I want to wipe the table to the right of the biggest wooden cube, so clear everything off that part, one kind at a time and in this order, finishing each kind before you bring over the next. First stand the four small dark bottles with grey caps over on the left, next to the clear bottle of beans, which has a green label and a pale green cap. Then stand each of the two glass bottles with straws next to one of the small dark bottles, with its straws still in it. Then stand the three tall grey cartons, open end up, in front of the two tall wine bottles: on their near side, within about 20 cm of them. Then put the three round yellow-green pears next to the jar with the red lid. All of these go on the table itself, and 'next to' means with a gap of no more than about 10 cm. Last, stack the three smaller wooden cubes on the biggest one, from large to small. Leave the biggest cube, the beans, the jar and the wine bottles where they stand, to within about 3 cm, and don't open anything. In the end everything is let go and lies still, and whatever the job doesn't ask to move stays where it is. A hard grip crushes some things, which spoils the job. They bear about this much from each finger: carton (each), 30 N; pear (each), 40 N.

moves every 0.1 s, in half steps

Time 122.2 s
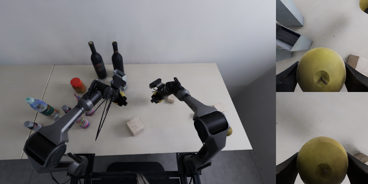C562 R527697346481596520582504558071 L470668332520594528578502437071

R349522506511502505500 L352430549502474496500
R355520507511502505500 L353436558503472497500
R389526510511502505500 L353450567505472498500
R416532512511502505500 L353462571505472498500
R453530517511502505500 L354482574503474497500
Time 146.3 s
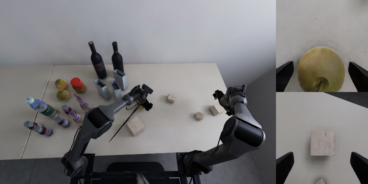C562 R633690328531594514535503406099 L509708340515597517572501430099

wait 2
L500500500501500498495
L500500500501500498495
L500500500500500500490
L500496500498500499490
L502496501498500499490
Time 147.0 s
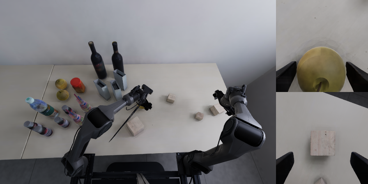C562 R633690328531594514535503406099 L509709340515597517572501430086

L500496500500502500490
L500496500500502500490
L500498500500500500490
L500498500500500500490
L500498500500500500490
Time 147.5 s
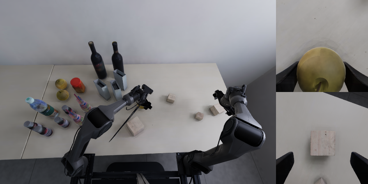C562 R633690328531594514535503406099 L509709340515597518572501430072

L500498500500500500490
L500498500500500500490
L500498500500500500495
L500498500500500500495
L496480498500500500495
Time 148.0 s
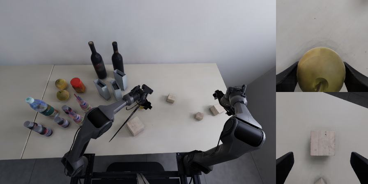C562 R633690328531594514535503406099 L509709340515597517572501430071

L495460498500498500505
L479424489501494498500
L467390486504488495500
L443364482508480492500
L419360476508474492500
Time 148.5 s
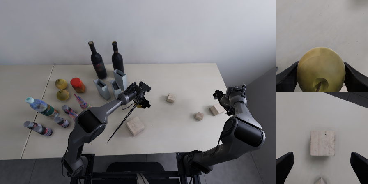C562 R633690328531594514535503406099 L502693336514598517575501434071

L395368476508468492500
L382376479509466493500
L372386488511466494500
L367394494511466494500
L361404509513464495500
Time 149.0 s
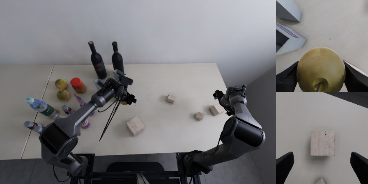C562 R633690328531594514535503406099 L478669333513596525588500453071

L356412520513462495500
L353430543514462497500
L352442560514462497500
L353464576513464499500
L356474585512466498500
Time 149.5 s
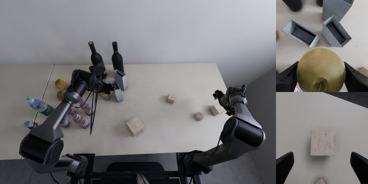C562 R633690328531594514535503406099 L448659342506594533598501479071

L357490584509468500500
L355510577502468501500
L359538554494470499500
L361556533487470499500
L372580509484472497500
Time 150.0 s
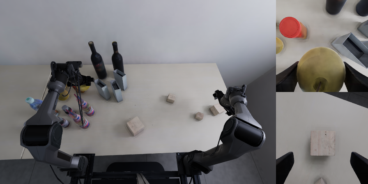C562 R633690328531594514535503406099 L418665353498596528600502502071

L381594494482472496500
L397614486486474496500
L408628486492478499500
L424634493502482501500
L436632502508486501500
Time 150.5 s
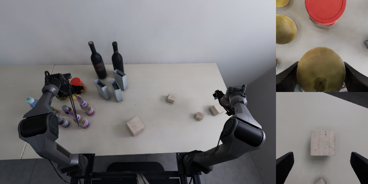C562 R633690328531594514535503406099 L398690348496599516598501519071

L455610509513492501500
L468590514513496501500
L483562514512498503500
L489546515510498502500
L494530513508498501500
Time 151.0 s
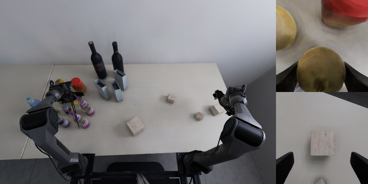C562 R633690328531594514535503406099 L393707348495598519598501521071

L495524511506498501500
L496514509
L497506507
L497504507
L497504507
L497504507
L497504507
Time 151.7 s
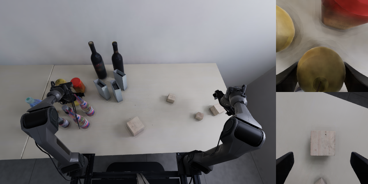C562 R633690328531594514535503406099 L393709349495598520598501521071

L497502507
L498502505
L500502504
hold
hold
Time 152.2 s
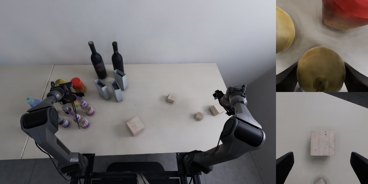C562 R633690328531594514535503406099 L393709349494598521598501522071

hold
hold
hold
hold
hold
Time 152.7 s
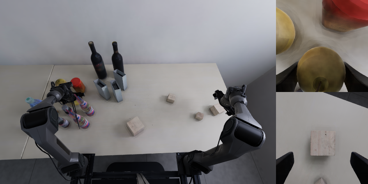C562 R633690328531594514535503406099 L393709350494597522598501522071

R500500500500500500495 L498502499500500500529
R500500500500500500495 L498502499500500500529
R500500500500500500493 L502500496498500499519
L504502491
L502502490
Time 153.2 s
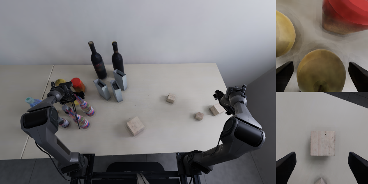C562 R633690328531594514535503406091 L392709351494597524598501522099

L501502492
L503500493
L502500496
R506520501 L502476495
R512540503 L501454492
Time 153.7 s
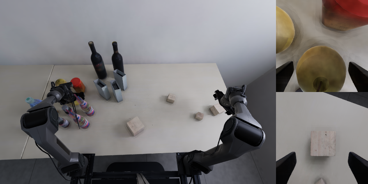C562 R633691329531594515535503407091 L393709349495598521598501522099

R518566504 L500422500500502500500
R521584502 L496400514502504501500
R522588501 L496402518
R521582502 L498414514
R517564501 L500414500
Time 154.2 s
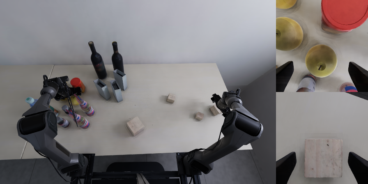C562 R638706330531594514535503406091 L393693350495598520598501521099

R511548500 L502406490504498502500
R505528498 L502416490505498502500
R500516496 L501432494505496502500
R499508493 L497476503
R497506492 L494512508
